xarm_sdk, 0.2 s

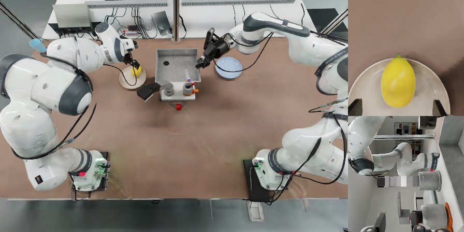R 435 -99 351, -66 75 0, 3 2 -100, 32. L 623 310 114, 18 -11 -98, -48 -88 1, 85. Camera -54 20 937, 35 1 -94, -1 -100 -1
right.set_servo_cartesian([434.5, -99.1, 350.9, -90.1, -2.1, 41.2])
right.set_gripper_position(323)
left.set_servo_cartesian([623.1, 310.2, 113.6, 179.3, -12.0, -28.6])
left.set_gripper_position(850)

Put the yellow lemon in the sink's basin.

right.set_servo_cartesian([434.6, -99.1, 350.9, -90.0, -2.0, 41.1])
right.set_gripper_position(326)
left.set_servo_cartesian([635.4, 307.8, 82.7, 180.0, -9.9, -30.2])
